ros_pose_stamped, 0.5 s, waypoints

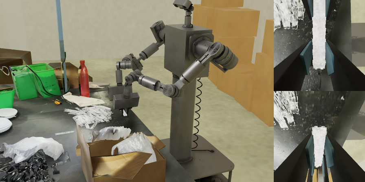R 416 -74 92, 0 17 -99, -100 3 0, 18. L 420 -4 86, -1 -40 -92, -100 2 0, 22. Camera 949 1674 876, -32 -88 -34, -94 34 0
right_pose: {position: {x: 0.4163, y: -0.0740, z: 0.0916}, orientation: {x: -0.695, y: 0.714, z: 0.061, w: 0.059}}
right_gripper: {position: 0.0182}
left_pose: {position: {x: 0.4195, y: -0.0041, z: 0.0863}, orientation: {x: 0.684, y: -0.700, z: 0.143, w: 0.148}}
left_gripper: {position: 0.0221}

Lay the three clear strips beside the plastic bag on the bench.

right_pose: {position: {x: 0.4150, y: -0.0761, z: 0.0911}, orientation: {x: -0.697, y: 0.712, z: 0.061, w: 0.059}}
right_gripper: {position: 0.0000}
left_pose: {position: {x: 0.4186, y: -0.0052, z: 0.0861}, orientation: {x: 0.684, y: -0.700, z: 0.143, w: 0.149}}
left_gripper: {position: 0.0000}
